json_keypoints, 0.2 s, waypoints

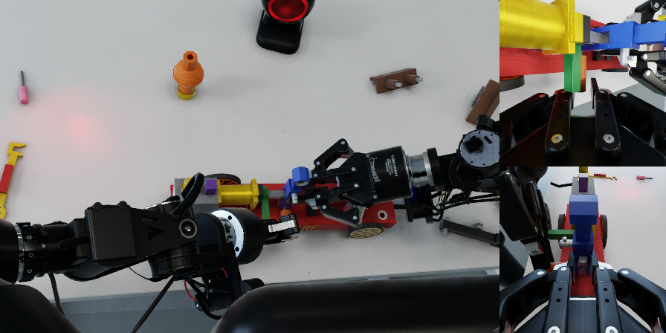R 315 -35 99, 1 87 -50, 100 0 2, 20. L 260 -13 74, 24 -69 -68, 0 -70 71, 22. Camera 3 197 883, 41 -18 -89, -9 -98 16
{"right": {"points": [313.2, -138.8, 159.0, 294.3, -34.8, 98.8, 334.8, -34.9, 99.5]}, "left": {"points": [231.8, 69.8, 155.5, 260.1, -28.1, 88.7, 260.1, 1.7, 58.5]}}

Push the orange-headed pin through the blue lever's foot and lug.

{"right": {"points": [313.2, -138.8, 159.0, 304.6, -34.8, 99.0, 324.5, -34.9, 99.3]}, "left": {"points": [229.0, 71.2, 155.4, 258.6, -26.5, 88.7, 258.4, 3.7, 58.2]}}
